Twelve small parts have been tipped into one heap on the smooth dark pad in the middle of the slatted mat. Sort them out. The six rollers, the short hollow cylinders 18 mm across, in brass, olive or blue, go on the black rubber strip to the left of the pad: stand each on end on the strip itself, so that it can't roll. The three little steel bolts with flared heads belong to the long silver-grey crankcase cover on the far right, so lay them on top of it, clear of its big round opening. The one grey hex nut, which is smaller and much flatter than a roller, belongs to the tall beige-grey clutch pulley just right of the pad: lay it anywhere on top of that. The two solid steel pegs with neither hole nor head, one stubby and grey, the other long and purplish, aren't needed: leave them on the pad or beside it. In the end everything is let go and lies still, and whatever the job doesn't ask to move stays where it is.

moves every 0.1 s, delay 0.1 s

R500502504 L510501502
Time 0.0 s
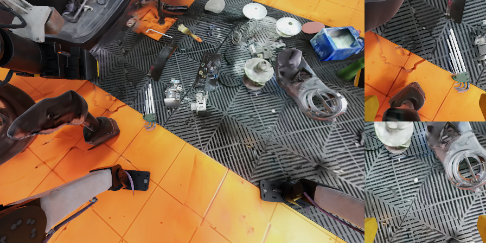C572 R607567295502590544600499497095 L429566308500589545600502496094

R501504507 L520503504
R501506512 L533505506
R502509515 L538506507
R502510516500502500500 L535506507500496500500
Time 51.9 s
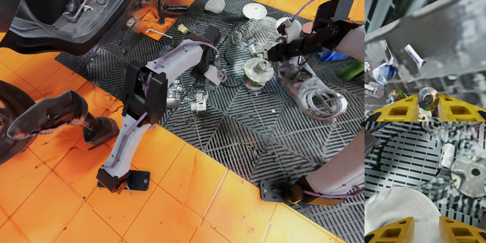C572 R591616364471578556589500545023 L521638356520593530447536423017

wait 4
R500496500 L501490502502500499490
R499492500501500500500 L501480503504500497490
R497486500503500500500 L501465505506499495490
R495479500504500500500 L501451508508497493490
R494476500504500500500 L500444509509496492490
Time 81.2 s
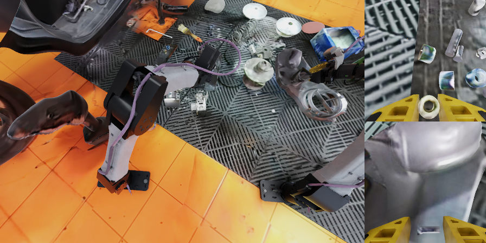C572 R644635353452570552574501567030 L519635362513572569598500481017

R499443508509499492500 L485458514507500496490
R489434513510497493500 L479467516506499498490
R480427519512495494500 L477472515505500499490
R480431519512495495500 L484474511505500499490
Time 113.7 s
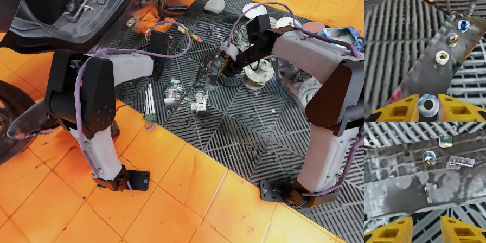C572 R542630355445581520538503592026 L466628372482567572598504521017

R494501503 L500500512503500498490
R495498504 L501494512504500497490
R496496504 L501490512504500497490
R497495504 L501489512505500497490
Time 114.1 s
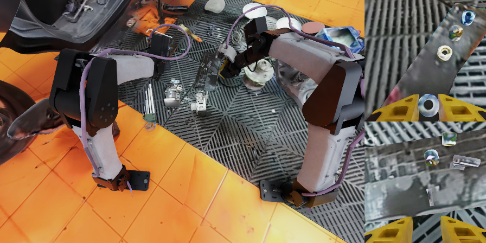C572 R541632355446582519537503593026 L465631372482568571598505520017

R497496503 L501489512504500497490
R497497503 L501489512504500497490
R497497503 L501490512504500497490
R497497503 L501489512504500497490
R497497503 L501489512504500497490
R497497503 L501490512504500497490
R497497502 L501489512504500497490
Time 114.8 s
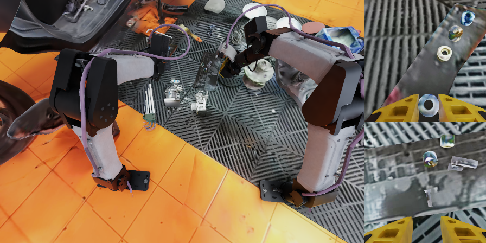C572 R541632355446582520537502593026 L465631372482568571598504520017

R498498501 L501489512504500497490
L501489512504500497490
L501489512504500497490
L501489512504500497490
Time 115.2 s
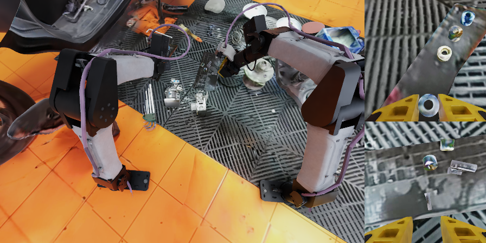C572 R540631356446582521537501593026 L465631372482568571598504520017

L501491510504500498490
L501495506503500498490
L501499503
hold
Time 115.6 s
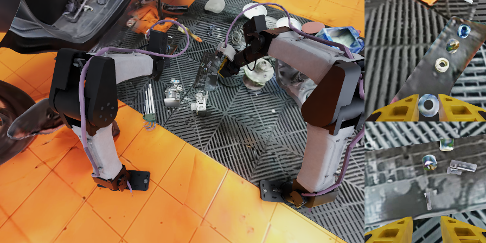C572 R540631356446582521537501593026 L465628375483566573598502521017

hold
hold
R496508502 L499508505
R493514503 L498514508
R490518504 L497517510
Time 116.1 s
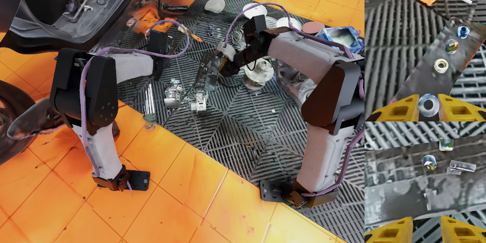C572 R540632356446582521538501593026 L465629376484566574598501520017

R491516502 L498512508
R492513502 L499505507
R494509503 L500501507
R495507504 L500500507
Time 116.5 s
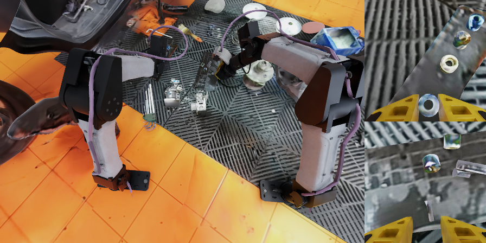C572 R538637356446582520538502593026 L464635377483567573598501521017

R495508504 L500502506
R494509503 L500504505
R494508502 L501502504
R494507501 L501501504
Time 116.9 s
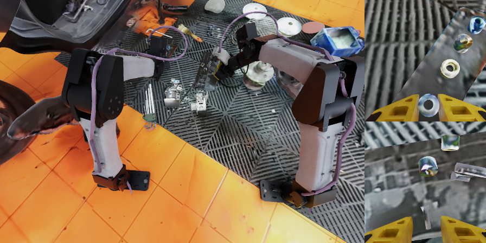C572 R537639358446582521538501593026 L464636379484566573598501521017

R495506501 L500501503
R496505501 L500501502
R497504501
R497503500
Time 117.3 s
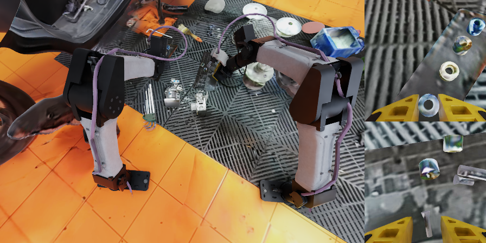C572 R536640358446582521538501593026 L464636379484566574598500521017

R497503500
R498503500
R498503500
R498503500
R498503499
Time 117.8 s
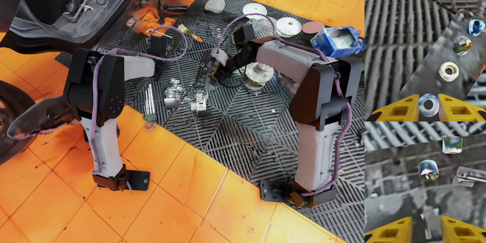C572 R535640358446582521538501593026 L464636379484565574598501521017

R498503499
R498503499
R498503499
R498503499
R499503499
R499503499
R499503499
R499503499
R499503499
R499503499
R499503499
R499503499
R499503499
R499503499
R499503499
R499503499
R499502499
R499502499
R499502499
R499501499
hold
R499501499500500500474
R499500499500500500474
R500501497499500500490
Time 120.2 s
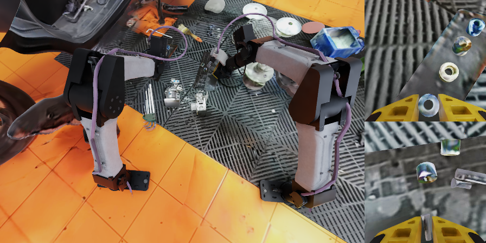C572 R535640359446581522538500593008 L464636380484565574598501520017

R501501497498500500494
R501501496498500500494
R501501497498500500494
R501501497
R501501497
R501501496
R501501497
R501501497
R501501496
R501501497
R501501497
R501501497
R501501497
R501501497
R501501497
R501501497
R501501497
R501501497
R501501497
R501501497
R501500498
R501500498
R501500498
R501500498
R501500498
R501500498
R500500498
R500500498
R500492499501500500494 L500500500500500500514
R500485500502500501494 L500500500500500500511
R500470502505500501494 L500500500500500500509
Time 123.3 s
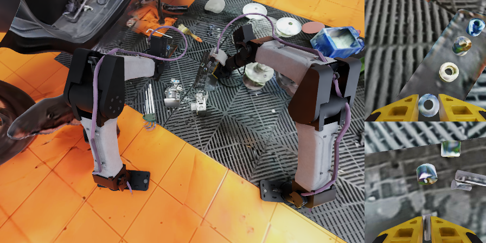C572 R535640359446581522538500593007 L464636380484565574598501520023

R500456504508500502494
R500455504508500502494
R505441508510501502494 L500489501502500500500
R509429513513501503494 L501478503504500499500
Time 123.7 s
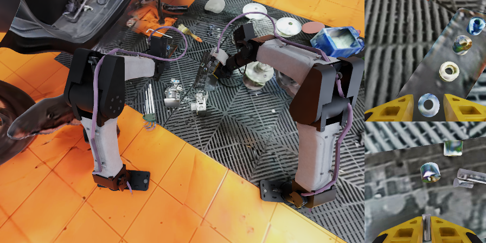C572 R535638358447582521538501593007 L464636380484566574598501520028

R520422517514502502494 L504459505507502500500
R518429518514502503494 L504460505507502500500
R527429520514503502494 L508441507509504500500
R535435518513503501494 L517441508507509503500
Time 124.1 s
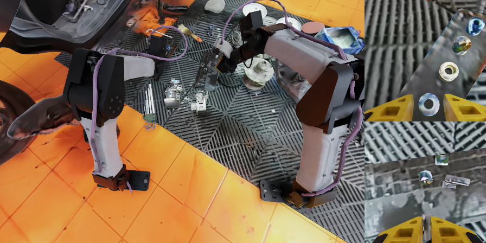C572 R537628359447581524539498592007 L464635379484566574598501520028

R540438518513503500494 L525445508505514507500
R535443515512502500494 L525455506503514507500
R535442513513502500494 L527467500499516509500
R536441512513502500494 L530474496497518511500
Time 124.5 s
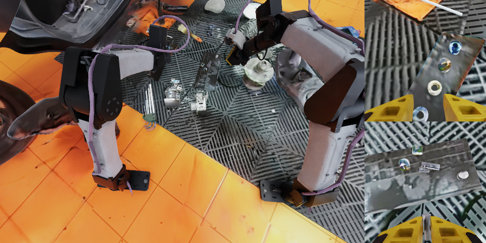C572 R548621363449581528543496590007 L467627382488564576599506511028

R531445510513501500494 L527476497498516510500
R536444511514502499494 L528479497498517510500
R540443510514502499494 L528483495496518511500
R534446509513501499494 L525485495497516510500
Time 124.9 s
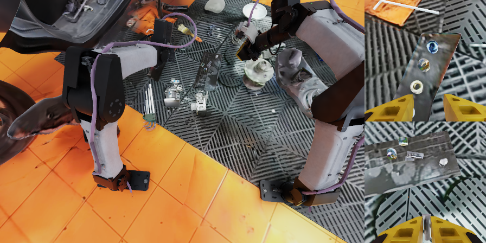C572 R558616364451581531546494589007 L474624382493566575599516496028

R538445509514502499494 L527488494496517511500
R540447508513502498494 L528494492495519512500
R534453505512501498494 L525496493495517511500
R538452505512502498494 L526497492495518511500
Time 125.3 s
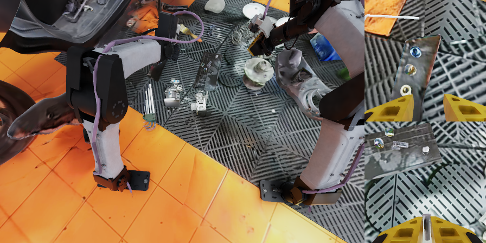C572 R569611366453581535549491587007 L481621381497569573595525480028

R542456503511502498494 L527498491494519512500
R536459502511502498494 L525497491495517510500
R540459502511502497494 L526496490495518510500
R542461500510502497494 L527496488495519511500
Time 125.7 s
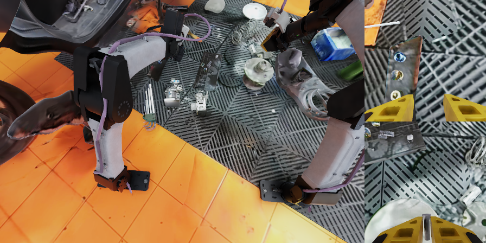C572 R580607366456582538552488585007 L487621380501572569588532464028

R535461500510501497494 L524496490496517509500
R539464500510502497494 L525497488496518510500
R542471497508502497494 L526497486495520511500
R536474497507501497494 L524497488496517509500
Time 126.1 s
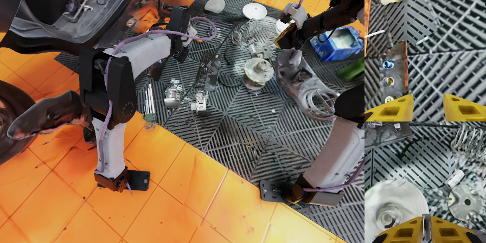C572 R591604366459582541554486583007 L492621378505576565578538450028

R539474496507502496494 L525496486496519509500
R542479495506502496494 L526497484496520510500
R535485495505501497494 L522497486496518509500
R539489494504502497494 L524496485496519509500
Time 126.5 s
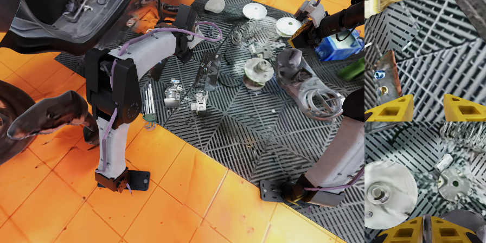C572 R602601364463582542557484581007 L498621375508579561564543436028

R542493493504502497494 L525497483496520509500
R536494494504501497494 L522497484496518508500
R538497493503502497494 L523497482496520508500
R539501491502502497494 L524497481496521509500
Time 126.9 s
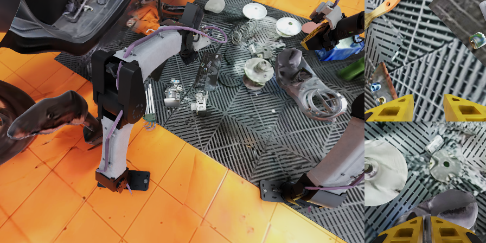C572 R614601361466583543560484579007 L503620372511582557549545426028

R533502492502501497494 L521497483496518507500
R536507490501502497494 L523497481496520507500
R537513488500502498494 L523498478496521508500
R532511490 L520498480496519507500
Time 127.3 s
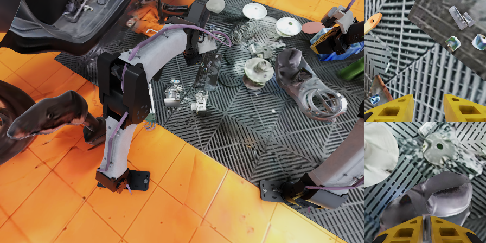C572 R623604357468585542562485577007 L508620368514584552533545417028

R533514492502501497494 L521497478496520507500
R532517494502501497494 L522497478496521507500
R527517496503500497494 L519497479496519506500
R524516503504500496494 L519504483497517506500
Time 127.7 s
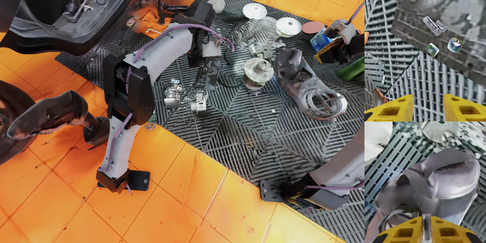C572 R631611353468586539564489576007 L513620364516587546515544412028

R520515508505500496494 L518511486497515505500
R517515511505500496494 L517514490497513504500
R515514509504500497494 L516513491497512503500
R514509507504500497494 L514506492498509501500
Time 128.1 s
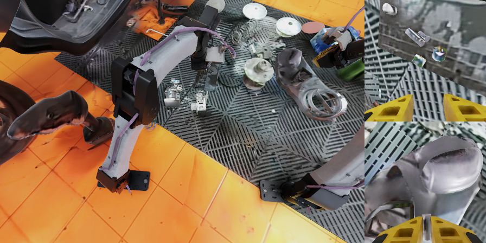C572 R635617353469587539564489576007 L517624362517589542501543410028

R514505506504500497494 L512502493499507500500
R514502506505500496494 L512501495499505499500
R514501506505500496494 L512502496500504499500
R513501507505500497494 L512505497499504499500
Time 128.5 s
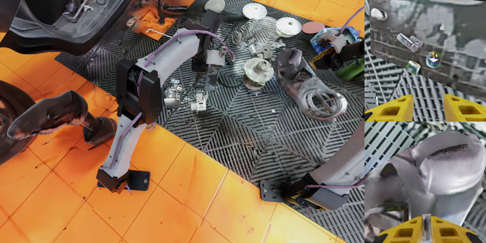C572 R636620354469587539564489576007 L518626362517590540497542409028

R513503506504500497494 L511506496499503499500
R513504506504500497494 L512505497500503499500
R513499506504500497494 L511501496500503499500
R513494505505500496494 L511497497501503498500
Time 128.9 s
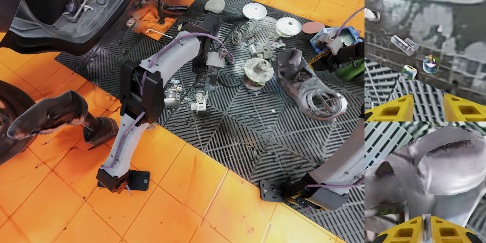C572 R636624355468587538564490576007 L518629362517590539496540409028

R512490505505500496494 L511495497501503498500
R512489504505501496494 L510494497501503498500
R512489504505501496494 L510495496501503498500
R512489504505501496494 L510495497501503498500
R512489504505501496494 L510495496500502498500
